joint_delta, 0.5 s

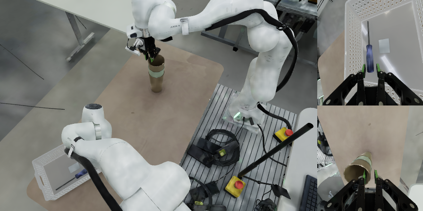R joints 19 7 -2 -94 1 98 -67, 558 -236 240, -7 1 -100, 99 -9 -7, 26. L joints -5 23 -15 -107 37 110 -93, 573 344 25, -6 53 -84, 82 -45 -35, 39. Camera 155 420 1056, 24 -45 -86, -88 -47 0

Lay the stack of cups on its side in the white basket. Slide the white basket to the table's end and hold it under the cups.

R464490483553559439421514 L492426493491467495503500
